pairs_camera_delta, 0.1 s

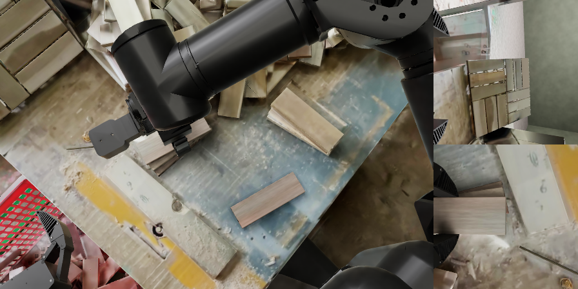R -85 -16 816, -1 25 97, -49 -85 21, 47. L -325 124 639, -53 -72 45, 83 -54 13, 94. Camera 825, 0 -25 -97

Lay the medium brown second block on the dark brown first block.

R: position x=+1 y=-2 z=-9 grip=-44
